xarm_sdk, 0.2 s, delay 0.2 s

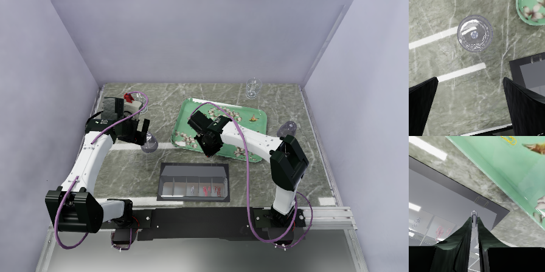R 248 -28 94, 26 14 -95, 52 -85 1, 7. L 290 276 168, 54 -16 -83, -29 -96 -1, 86. Camera -178 6 948, 52 -1 -86, -1 -100 1
right.set_servo_cartesian([247.7, -27.8, 93.8, 179.1, -17.4, 31.8])
right.set_gripper_position(65)
left.set_servo_cartesian([290.2, 275.6, 168.1, -179.1, -34.4, -17.6])
left.set_gripper_position(850)

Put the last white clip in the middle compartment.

right.set_servo_cartesian([173.8, 30.6, 121.6, 179.3, -23.0, 0.4])
right.set_gripper_position(6)
left.set_servo_cartesian([290.4, 275.5, 168.1, -179.2, -34.3, -17.6])
